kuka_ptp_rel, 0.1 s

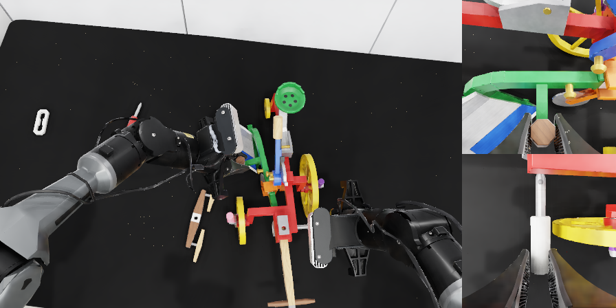R joints 20 83 -48 14 42 -89, 269 -161 75, 21 29 -93, 95 15 26, 13. L joints -28 110 -75 -53 38 85, 370 -2 71, 18 -67 -72, -96 -28 2, 16. Camera 103 -8 800, 36 3 -93, 9 -100 0

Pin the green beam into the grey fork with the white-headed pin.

R: GRIP(0.0)
L: PTP_REL {A1 0.10, A2 -0.25, A3 0.43, A4 -0.21, A5 -0.07, A6 0.32}
L: GRIP(0.0)
